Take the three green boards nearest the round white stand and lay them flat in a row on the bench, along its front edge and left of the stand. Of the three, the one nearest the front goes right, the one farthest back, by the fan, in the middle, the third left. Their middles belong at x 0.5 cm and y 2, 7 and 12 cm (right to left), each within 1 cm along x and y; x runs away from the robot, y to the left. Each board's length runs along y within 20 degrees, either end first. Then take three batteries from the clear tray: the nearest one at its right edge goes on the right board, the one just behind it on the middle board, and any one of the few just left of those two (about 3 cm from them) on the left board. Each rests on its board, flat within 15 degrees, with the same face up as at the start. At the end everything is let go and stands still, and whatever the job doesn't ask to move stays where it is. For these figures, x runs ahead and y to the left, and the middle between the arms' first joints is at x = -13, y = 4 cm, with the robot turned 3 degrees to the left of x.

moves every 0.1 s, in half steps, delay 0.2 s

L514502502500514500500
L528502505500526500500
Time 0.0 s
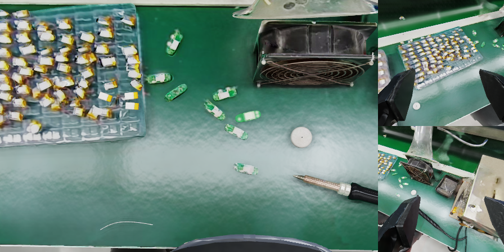C582 R584625261468561572593506537080e591618195 L446651263533560573593494463080e446646200

L548504505498544501500
L561504506500556503500e478476503
L578506506498570504494e471466511
L591508507497578502494
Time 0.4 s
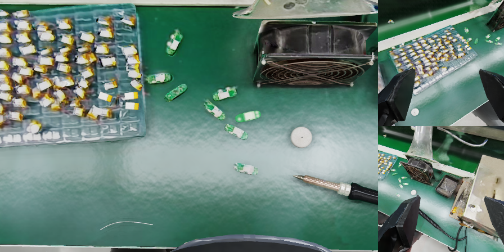C582 R584625261468561572593506537080e591618195 L451652264543561567586495449080e445645201

L602512506495586503490
L609516501493590507493
L616520498493598515488e455442588
L623524494492600516491e462426613
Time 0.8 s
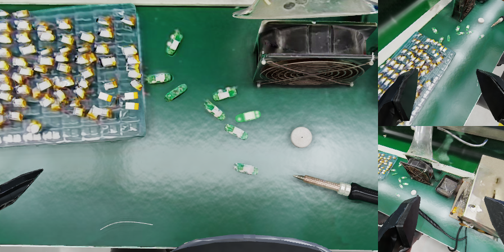C582 R584625261468561572593506537080e591618195 L465653266566564539554497416071e439640208

L624532488492604520487
L622538485493604522491
L611554477495604531488
L602570474499604540492
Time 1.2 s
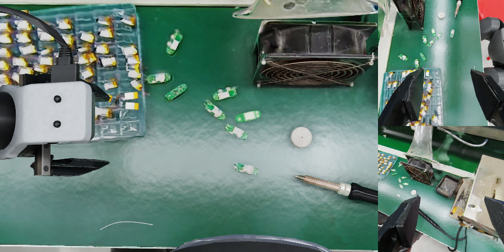C582 R584625261468561572593506537080e591618195 L487655268568573497493502400056e435630230

L584576477510602545492
L571572486523600543495e612494607
L558568496535594536500e604482578
L552564500541592530500
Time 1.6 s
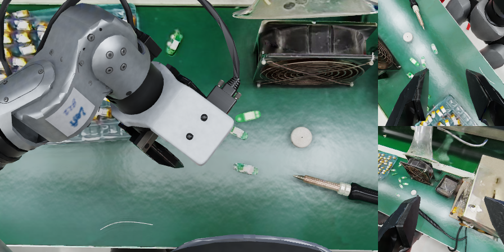C582 R584625261468561572593506537080e591618195 L508663265540585464434499425044e450632257

L543562499544588520500
L535556505546584514500
L525550507543574506500
L522544507542568500500e540476516
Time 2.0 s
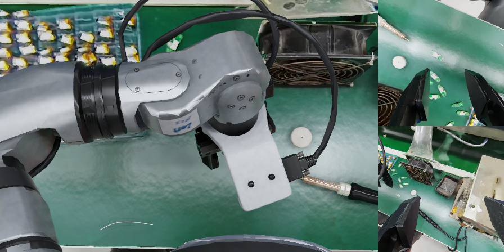C582 R584625261468561572593506537080e591618195 L517675263506596472404498472043e467631267

L515534507537554496500e526470513
L510530503532548497500
L508518497518530497500
L510502503509516496500
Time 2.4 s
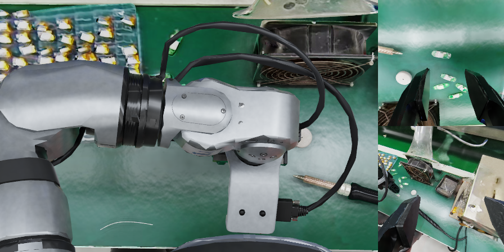C582 R584625261468561572593506537080e591618195 L519683264498600494400498508043e474629269

L509492506505506497500
L509490506505502497500
L507490507
L509490506
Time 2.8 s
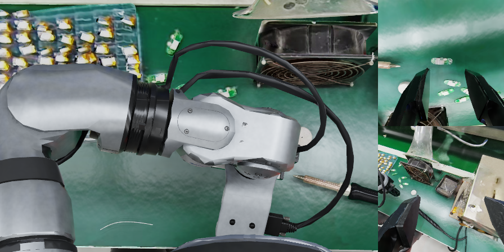C582 R584625261468561572593506537080e591618195 L520686263498600498402498518043e475629269

L509490506
L509490506
L509490506
L509490506
L509490506
L509490506
L509490506
L509490506
L506490505
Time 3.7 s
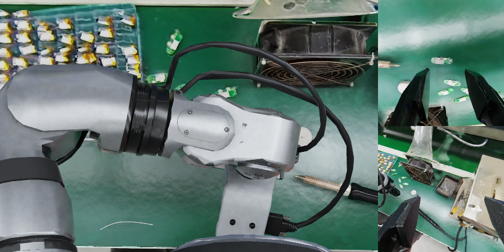C582 R584625261468561572593506537080e591618195 L520686263498600499402498517043e475629269

L505494504
L503496500
L503496500
L503496500
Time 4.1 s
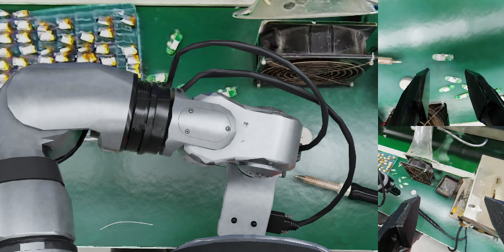C582 R584625261468561572593506537080e591618195 L521685264499600500402499518043e475628269

L503496500
L503498500
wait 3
L502500499
L502502496500502500500
L503504493
L501504492e505486504
L499506491e506484505
L496506491498502501500
L498508487
L499508488
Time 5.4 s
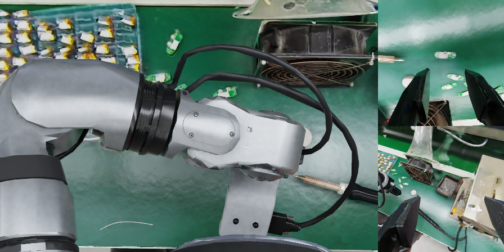C582 R584625261468561572593506537080e591618195 L521685264499600503402499519043e476627270

L499508488498502501500
L499508488
L499508488e507492503
L499508488496502501500e507492503
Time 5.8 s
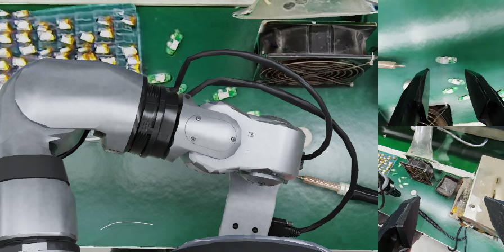C582 R584625261468561572593506537080e591618195 L521686263499600502402499520043e476627270

L497508492
L497510492
L497512495
L495512496
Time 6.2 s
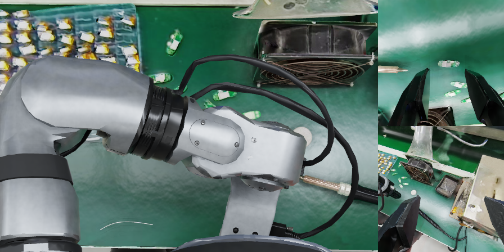C582 R584625261468561572593506537080e591618195 L522686262500600502402500522043e477626270

L496512498
L498512497
L498512497
L497512495
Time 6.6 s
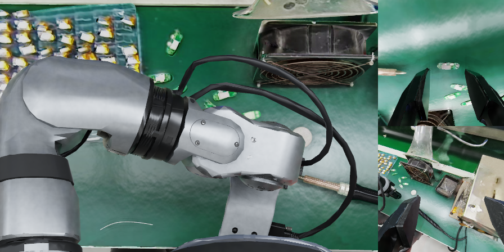C582 R584625261468561572593506537080e591618195 L522688262500600501402499521043e478626270

L496512498
L496512498
L499512498
L499510498
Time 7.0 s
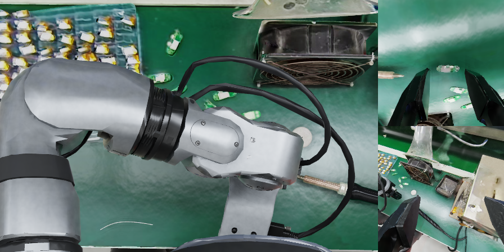C582 R584625261468561572593506537080e591618195 L521689261499600500402499521043e478627270

L497510500
L496510498
L496512498
L498512497
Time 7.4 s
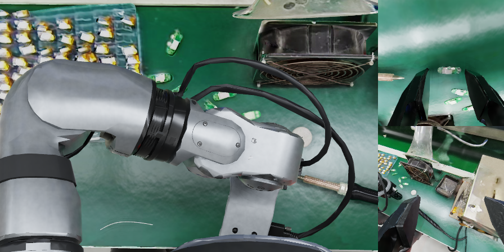C582 R584625261468561572593506537080e591618195 L522690261499600500402499521043e478627270

L498512497
L500500500500500500500
L500500500
L500498500
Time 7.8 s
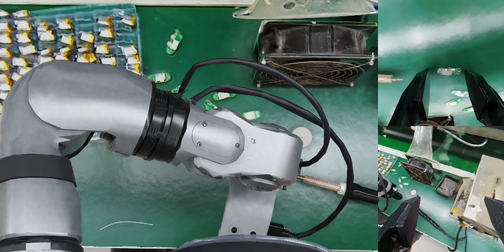C582 R584625261468561572593506537080e591618195 L522690261500600501402499522042e478628270

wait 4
L500500500500500500479
L500500500500500500479
L500500500500500500488
L500500500500500500494
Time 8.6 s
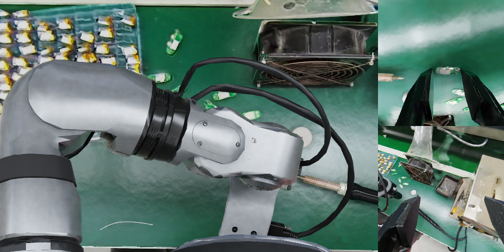C582 R584625261468561572593506537080e591618195 L522690262500600501402500522031e478628270

L500500500500500500493
L500502500500500500493
L500490500500500500504
L497480500501500502490
L499474488500496500490
L497476478498490501504
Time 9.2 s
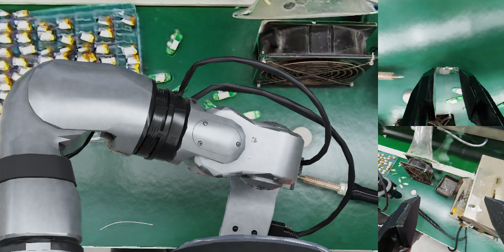C582 R584625261468561572593506537080e591618195 L522689262500600502402500522029e478627270

L497486465497484500500
L496494456498478501490
L497506458497480500490
L497516465498484501504e513510498
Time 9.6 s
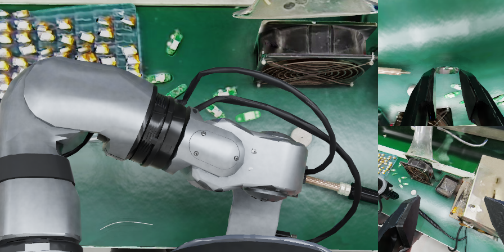C582 R584625261468561572593506537080e591618195 L522686259499600502401499516029e478627270

L494520482500490500500e512504499
L495520489498496501490
L494518495
L495518496498500501504
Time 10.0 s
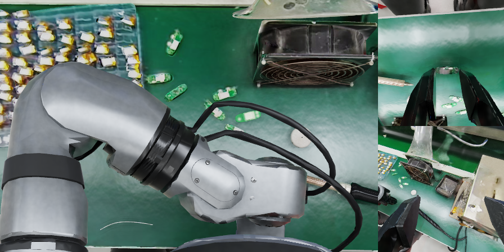C582 R584625261468561572593506537080e591618195 L522687254500600502400500508029e480629269

L497516495
L497512495498500501490
L497508495
L495506493498500501504
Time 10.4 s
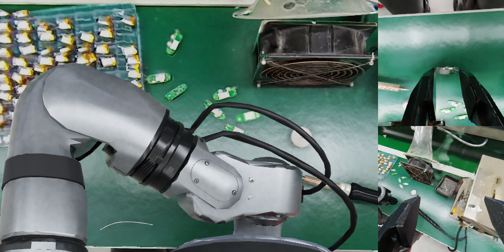C582 R584625261468561572593506537080e591618195 L522690254499600501400499507029e480629269

L495506493
L497506492498500501490
L498504494
L498504494498500501504
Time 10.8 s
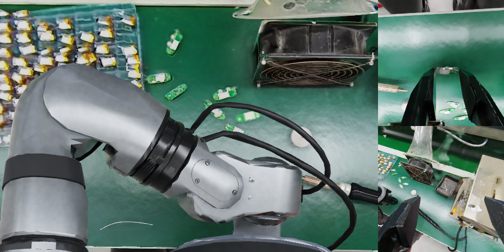C582 R584625261468561572593506537080e591618195 L521690254499600501400499507029e480629269

L497504495
L497504495498500501490
L497504495
L497504495497500500504
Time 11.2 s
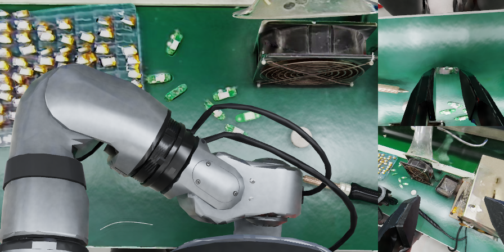C582 R584625261468561572593506537080e591618195 L522690254499600501400499507029e481629269

L497504495
L499504496498500501490
L498502497
L498502497498500501504
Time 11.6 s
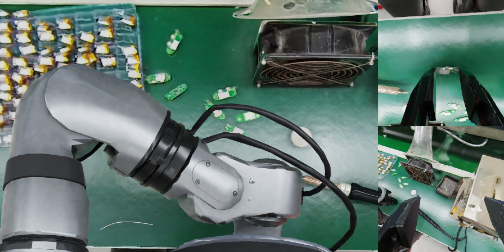C582 R584625261468561572593506537080e591618195 L522690253499600501400499507029e480629269

L498502497
L498502497500500500490
L498502497
L498502497500500500504
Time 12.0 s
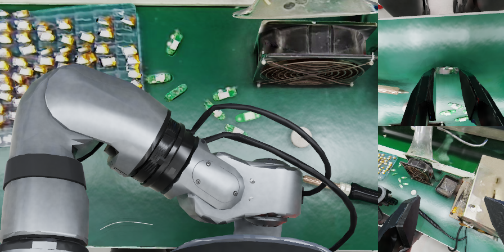C582 R584625261468561572593506537080e591618195 L522690254499600501400499507029e480629269

L499502496
L499502496498502501490
L498502497
L498502497498500501504
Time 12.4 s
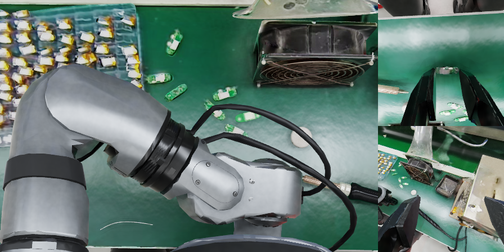C582 R584625261468561572593506537080e591618195 L522690254499600501400499506029e480629269

L498502497
L498502497500500500490
hold
L498502497500500500514
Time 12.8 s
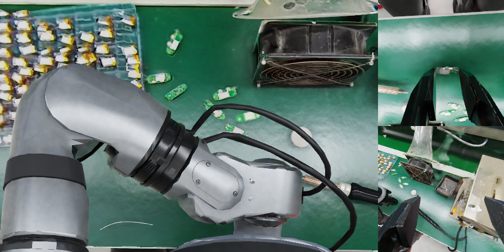C582 R584625261468561572593506537080e591618195 L522690254499600501400499507029e480629269

L498502497497502500508
L498502497
L499502496
hold
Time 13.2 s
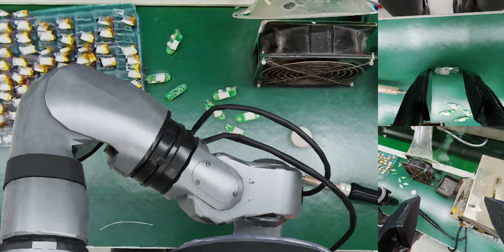C582 R584625261468561572593506537080e591618195 L521690253499600501400499507037e480629269

hold
L499486498
L499472498
L496464518500506500500
L494468536500514500500
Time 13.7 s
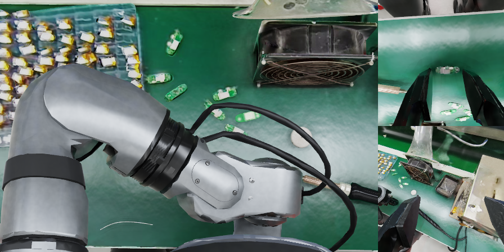C582 R584625261468561572593506537080e591618195 L522689254500600501400500508037e480629269

L489480567498526501500
L485492586498534501500
L486504581498532501505
L489512567497528500505
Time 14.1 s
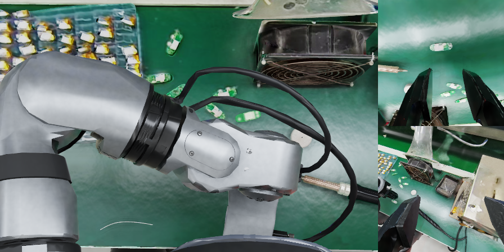C582 R584625261468561572593506537080e591618195 L520685262499600502402499517037e477623270

L491514539498516501500
L495510521501508502500
L499504508
L499502506
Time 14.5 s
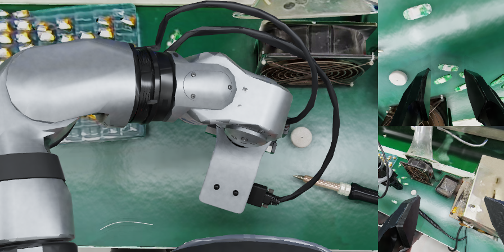C582 R584625261468561572593506537080e591618195 L519686271499600500405500531041e476621271

L498500504
L498500504
L498500504
L499500506
L499500506
L498500504
L498500504
L498500504
L498500504
L498500504
L498500504
L498500504
L498500504
L498500504
L498498504
L498498504
L498498504
L498498504
L498498504
L498498504
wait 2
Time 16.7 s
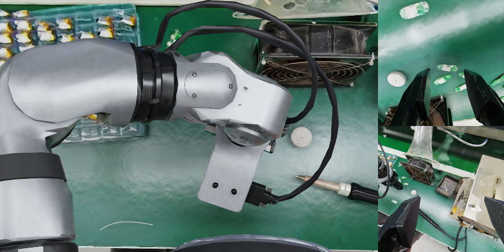C582 R584625261468561572593506537080e591618195 L519687272499600500405499532041e476621271

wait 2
L498506501
L498514501
L498518501
L500522500
L500518497
L500514497
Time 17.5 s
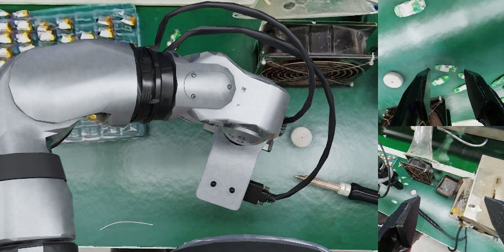C582 R584625261468561572593506537080e591618195 L518688272499600501405499532041e476621271

L500510497
L500508497
L500508497
L502506496
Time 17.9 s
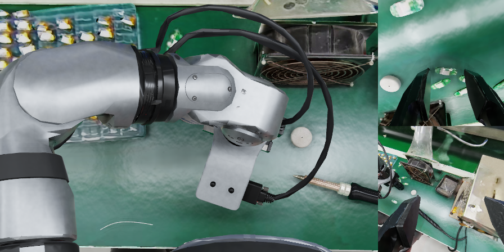C582 R584625261468561572593506537080e591618195 L518690272499600501405499532041e477622271

L500506497
L502504496
L500504497
L500504497
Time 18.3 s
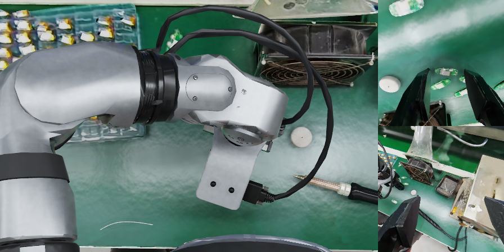C582 R584625261468561572593506537080e591618195 L518690273499600501405499532041e477622271

L501504494
L502504496
L500504497
L500504497
L500504497
L500504497
L500504497
L501504494
L501504494
L500504497
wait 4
L500502497497500500493
L500500497497500500492
L500500497498500501483
L499500498500498500487
L499500498500498500492
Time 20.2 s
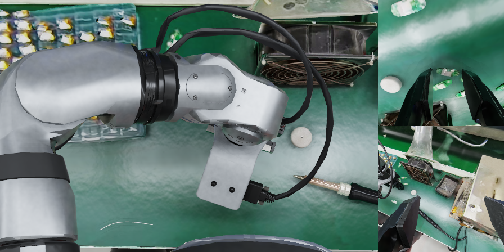C582 R584625261468561572593506537080e591618195 L519690272500600501405500532032e477623271

L499500498500498500493
L497500500498500501493
L499488498
L499478498
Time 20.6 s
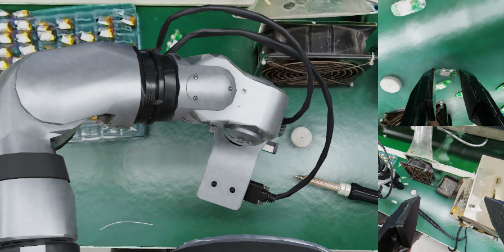C582 R584625261468561572593506537080e591618195 L519690272500600501405500532029e477623271

L487470489500494500490
L475470476499488498490
L449480453499476498490
L433488437499470498490
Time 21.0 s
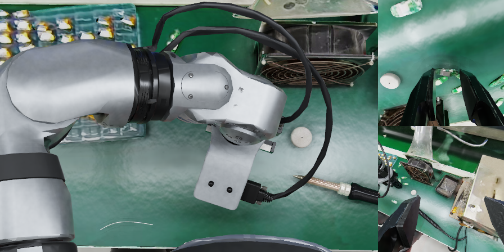C582 R584625261468561572593506537080e591618195 L516688272499600501405498530029e474621270

L423496422499468498490
L421498423502468499490
L438504436502476499490e433524461
L453512450502482499490e449526465
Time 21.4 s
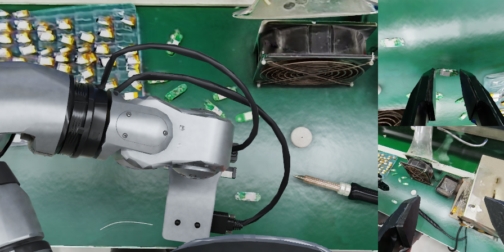C582 R584625261468561572593506537080e591618195 L504686262499600500401499511029e461622267

L477516475502492499490
L492514489
L497514492
L498514494
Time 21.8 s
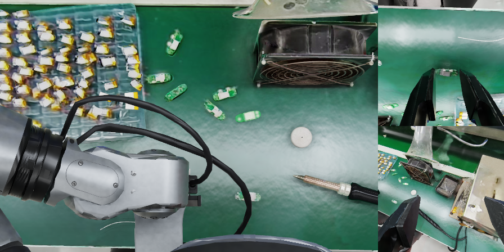C582 R584625261468561572593506537080e591618195 L496688255499600501400499499029e453625262

L498512494
L500510493
L499506491
L498504494
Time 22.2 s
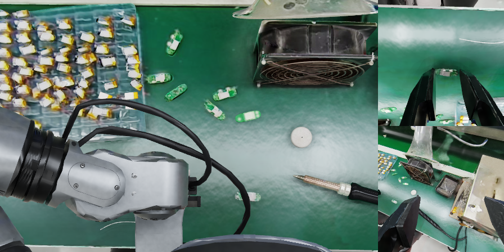C582 R584625261468561572593506537080e591618195 L496690255499600501400499499029e453626262

L498502494
L497502492
L497502492
L497502492
L497502492
L497502492
L497502492
L497502492
L498500494
L498498494
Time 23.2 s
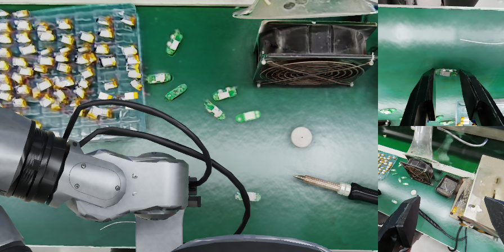C582 R584625261468561572593506537080e591618195 L496690255499600502400499499029e453626262

L498498494496500501514
L498498494497500500507
L499498496
hold
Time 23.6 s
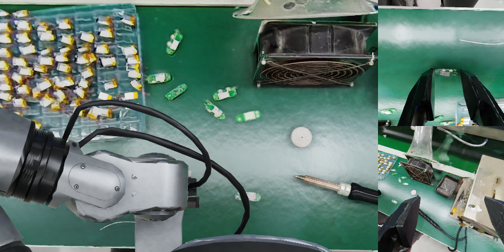C582 R584625261468561572593506537080e591618195 L496690255499600502400499500035e453626262

hold
hold
hold
L500486497
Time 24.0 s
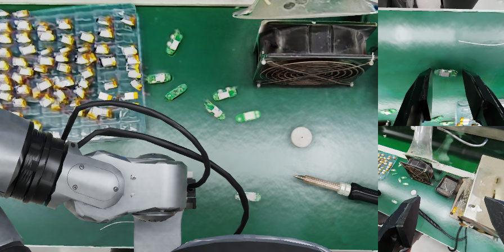C582 R584625261468561572593506537080e591618195 L496690255499600501400499500036e453626262

L500472500
L519464516503494500500
L535466529506488501500
L566478556513474501500
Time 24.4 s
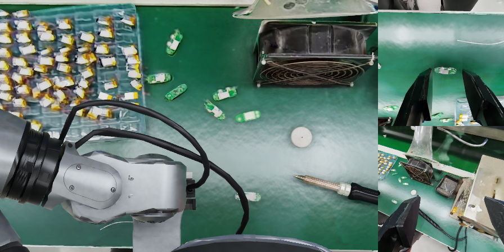C582 R584625261468561572593506537080e591618195 L496688255499600501400499499036e454625262

L585490582518462502500
L601494598521456502500
L598494604521452505500
L580500588518458504500
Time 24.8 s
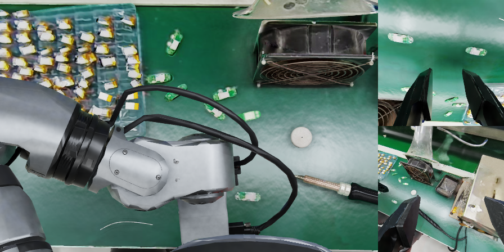C582 R584625261468561572593506537080e591618195 L508685263498600507401499488036e464627267

L561506572514466502500
L528506546510480500500e540486504
L515500528506490498500e522480504
L502498513
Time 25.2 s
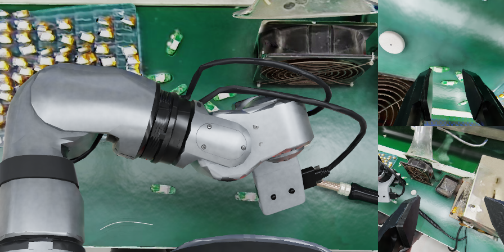C582 R584625261468561572593506537080e591618195 L521686275493599515405498468036e479629269

L505498507
L507494507
L506492508
L507492510
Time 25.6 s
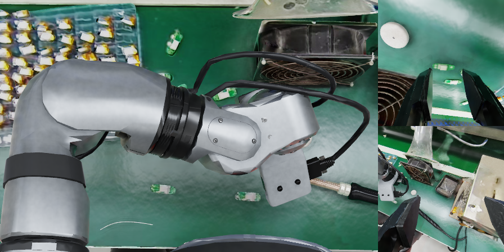C582 R584625261468561572593506537080e591618195 L521687276492598516406498465036e481627270

L507492510
L507492510
L507492510
L507492510
L506494505
L506494505
L506494505
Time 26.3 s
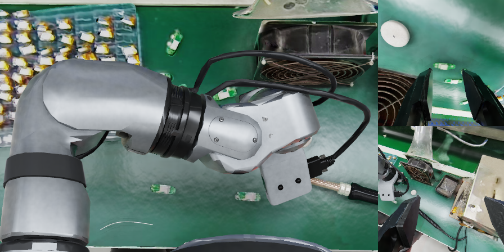C582 R584625261468561572593506537080e591618195 L521687277492598516406498465036e481627270

L506494505
L506494505
L506494505
L506494505
L506494505
L505494504
L504496502
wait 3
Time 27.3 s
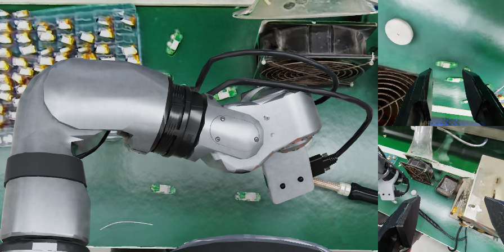C582 R584625261468561572593506537080e591618195 L522686277493598517406499465036e482627270

hold
L503506500
L503512498497504500500
L502518499
L498524494
L495520496
L496516498
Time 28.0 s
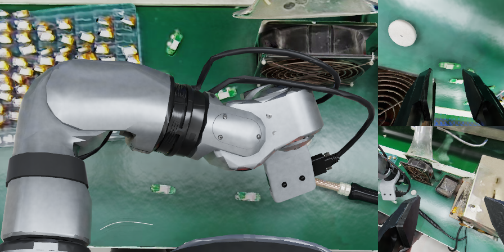C582 R584625261468561572593506537080e591618195 L523688278494598517406500466036e482627270

L498512497
L498510497
L497508495
L497508495
